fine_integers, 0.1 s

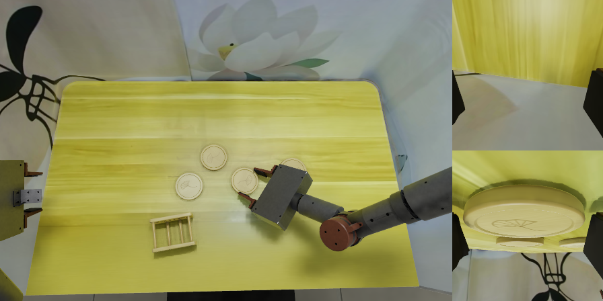R 424 -44 24, 42 63 -65, -83 56 0, 72. L 385 455 146, 29 1 -96, -96 -1 -29, 72. Camera 273 50 771, 31 -3 -95, -1 -100 3
42438,-4370,2442,-10976,20533,5081,7200,38496,45549,14565,-20703,20524,-2978,7200

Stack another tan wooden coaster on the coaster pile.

42462,-4469,2425,-10955,20551,5074,6056,38492,45567,14590,-20706,20511,-2994,7200
